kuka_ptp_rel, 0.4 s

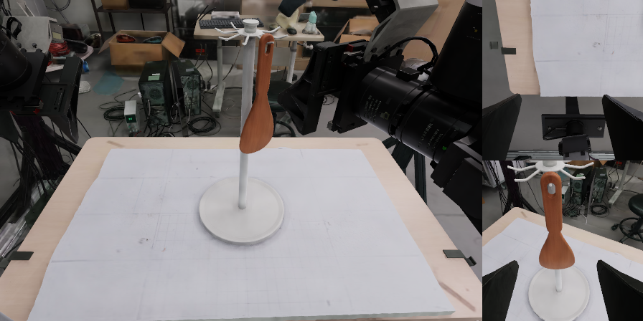R joints 14 42 57 -15 -15 1, 265 -119 375, 88 48 -1, 48 -88 -1, 82. L joints 10 86 109 -87 5 9, 277 269 295, 45 -1 -89, 0 -100 1, 86. Camera -91 -6 548, 77 -5 -64, -4 -100 3

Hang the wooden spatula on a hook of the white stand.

R: PTP_REL {A1 -2.71, A2 -2.95, A3 0.09, A4 -2.43, A5 -2.78, A6 -0.08}
R: GRIP(86.7)
L: GRIP(86.7)
